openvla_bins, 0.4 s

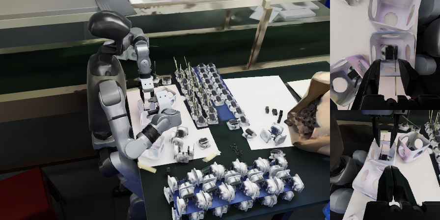R -31 -4 1186, -33 -21 92, 93 -23 28, 0. L -78 -40 1273, 7 92 39, -98 14 -15, 29. Camera 933, 1 -73 -69

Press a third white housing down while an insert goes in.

129 132 106 129 128 127 0 129 115 116 122 129 127 88
